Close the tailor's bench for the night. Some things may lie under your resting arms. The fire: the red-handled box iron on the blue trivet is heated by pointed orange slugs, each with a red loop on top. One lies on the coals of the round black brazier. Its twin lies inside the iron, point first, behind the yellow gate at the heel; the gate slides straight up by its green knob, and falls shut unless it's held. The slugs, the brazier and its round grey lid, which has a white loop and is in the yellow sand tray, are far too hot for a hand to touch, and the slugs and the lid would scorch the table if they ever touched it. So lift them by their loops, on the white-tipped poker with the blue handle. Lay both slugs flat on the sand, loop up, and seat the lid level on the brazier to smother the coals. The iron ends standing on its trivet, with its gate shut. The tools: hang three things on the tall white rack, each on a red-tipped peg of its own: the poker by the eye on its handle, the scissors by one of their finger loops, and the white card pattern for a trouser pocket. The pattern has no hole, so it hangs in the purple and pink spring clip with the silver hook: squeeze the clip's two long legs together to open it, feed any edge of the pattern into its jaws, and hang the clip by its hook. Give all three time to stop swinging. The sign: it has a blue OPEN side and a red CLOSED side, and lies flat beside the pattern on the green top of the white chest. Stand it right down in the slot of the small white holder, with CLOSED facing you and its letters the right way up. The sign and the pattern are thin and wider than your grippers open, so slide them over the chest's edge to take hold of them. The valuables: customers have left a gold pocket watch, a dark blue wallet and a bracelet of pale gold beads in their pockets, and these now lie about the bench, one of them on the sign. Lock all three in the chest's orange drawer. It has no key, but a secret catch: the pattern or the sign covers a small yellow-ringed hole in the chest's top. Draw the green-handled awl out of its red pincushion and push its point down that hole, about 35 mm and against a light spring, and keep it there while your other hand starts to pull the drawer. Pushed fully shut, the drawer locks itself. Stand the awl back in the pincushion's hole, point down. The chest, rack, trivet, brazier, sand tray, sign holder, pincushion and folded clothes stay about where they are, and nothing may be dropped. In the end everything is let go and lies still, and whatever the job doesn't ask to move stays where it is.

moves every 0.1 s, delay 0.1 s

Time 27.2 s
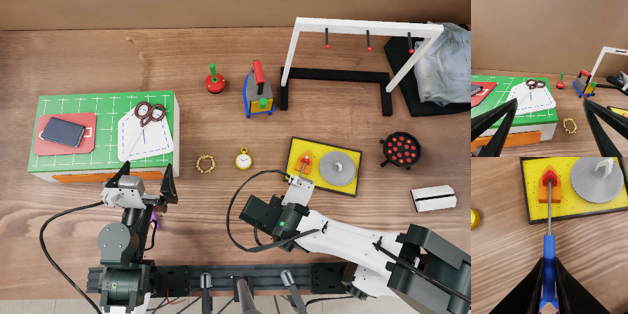C571 R537717293519586546592500462016 L453677309512506599599488489095

R497498501
R497498501
R497498501
R498498501
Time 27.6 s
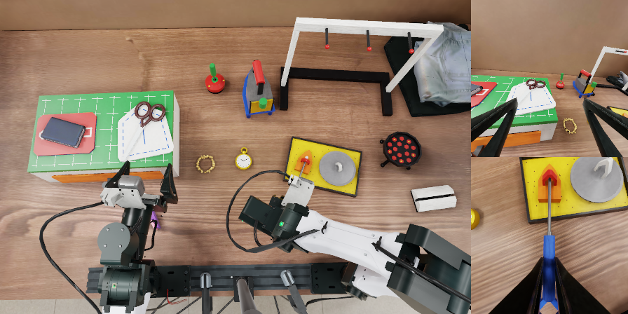C571 R537717293519587546592500462016 L453677309512506599599488489095

R498499501
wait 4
R500500498
R500500496
R499500494
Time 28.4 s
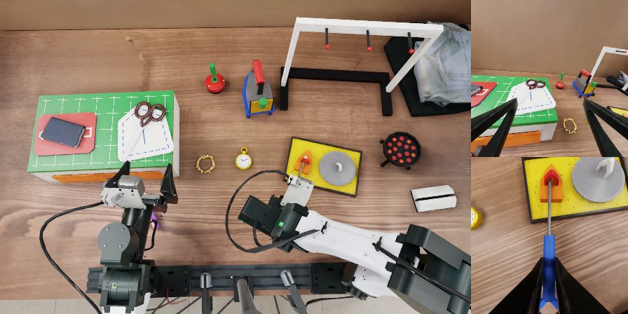C571 R536717293519587546593500462016 L453677309512506599599488489095

R499500493501502500490
R499500493
R498500494
R498500494
